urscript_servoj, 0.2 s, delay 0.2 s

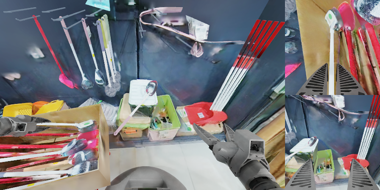R joints -128 4 8 -163 4 -17 5, 341 -270 390, 93 -3 -37, -3 -100 1, 119. L joints 81 67 -24 -71 21 -33 -39, 457 601 226, 59 -11 -80, -80 4 -59, 26. Base. Camera 54 26 825, 75 0 -66, 0 -100 0
servoj([-2.2276, 0.0773, 0.1387, -2.8495, 0.0713, -0.3042, 0.0892]) # right
rq_move(2) # right
servoj([1.4138, 1.1713, -0.4213, -1.2438, 0.3677, -0.5785, -0.6761]) # left
rq_move(199) # left
set_base([0.000, 0.000, 0.0000])

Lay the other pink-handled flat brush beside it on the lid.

servoj([1.3335, 1.1737, -0.3332, -1.2039, 0.3832, -0.5785, -0.6519]) # left
rq_move(197) # left
set_base([0.000, 0.000, 0.0001])
